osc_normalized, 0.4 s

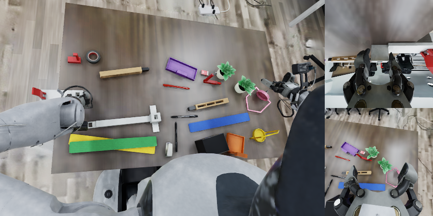R 434 -469 267, 82 16 -56, 19 -98 0, 121. L 401 346 33, 50 0 -86, 0 100 0, 48. Camera 141 208 875, 24 -26 -94, -6 -96 26

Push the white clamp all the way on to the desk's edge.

[0.000, 0.000, 0.000, 0.000, 0.000, 0.000, -1.00, 0.000, -0.084, 0.004, 0.000, 0.000, 0.000, 0.94]
